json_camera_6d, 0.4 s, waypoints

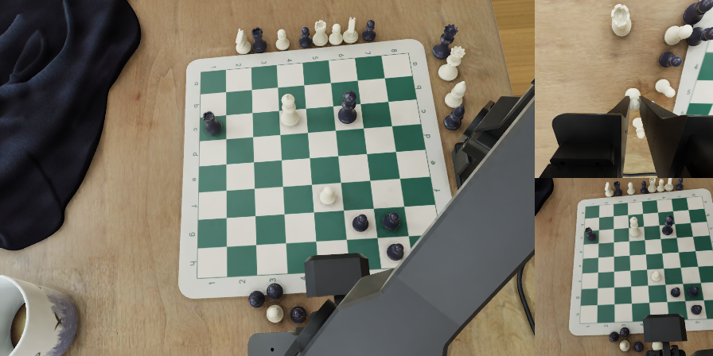R 79 189 474, 10 34 93, -4 -94 35, 9. Camera 563, -10 -34 -93
{"arm": {"position": [0.079, 0.189, 0.474], "rotation": [-0.994, 0.073, 0.080, -0.040, -0.936, 0.349], "gripper": 0.009}}

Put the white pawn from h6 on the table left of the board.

{"arm": {"position": [0.080, 0.193, 0.481], "rotation": [-0.994, 0.072, 0.083, -0.038, -0.934, 0.356], "gripper": 0.000}}
